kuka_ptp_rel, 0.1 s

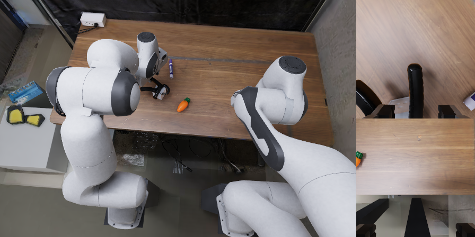R joints 1 -39 0 -159 0 120 46, 324 -248 309, 0 1 -100, -1 -100 -1, 78. L joints -1 26 -5 -121 4 147 -20, 570 188 100, -1 0 -100, 82 -57 -1, 42. Camera -21 23 1046, 36 2 -93, 7 -100 1

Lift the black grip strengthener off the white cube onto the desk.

L: PTP_REL {A1 -0.06, A2 0.60, A3 0.11, A4 0.10, A5 0.05, A6 0.50, A7 -0.01}
L: GRIP(42.2)
